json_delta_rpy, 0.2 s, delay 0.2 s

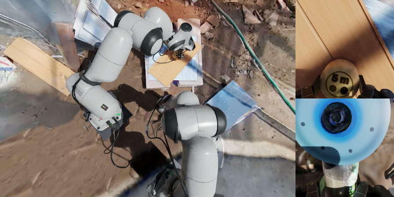R 359 -7 27, 2 -2 -100, -15 -99 2, 57. L 678 304 132, 9 2 -100, -43 -90 -6, 71. Camera 63 17 1199, 17 17 -97, 72 -69 0

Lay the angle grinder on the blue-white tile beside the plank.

{"right": {"position": {"x": 0.6, "y": 0.5, "z": 0.1}, "rotation": {"roll": 0.1, "pitch": 0.1, "yaw": 0.2}, "grip": 1.00}, "left": {"grip": 1.00}}
